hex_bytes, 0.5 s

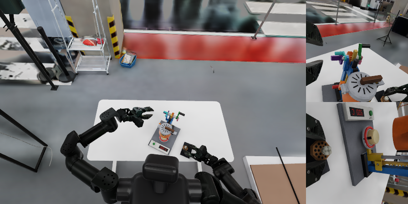R 296 1366 473, -64 51 57, 67 2 74, 40. L 17 1079 637, 76 52 39, -27 80 -54, 31. Camera 1399, 2 83 56, 100 -2 0

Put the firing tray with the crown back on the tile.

76F8417A87E6837812FFF800800800800800800AC3
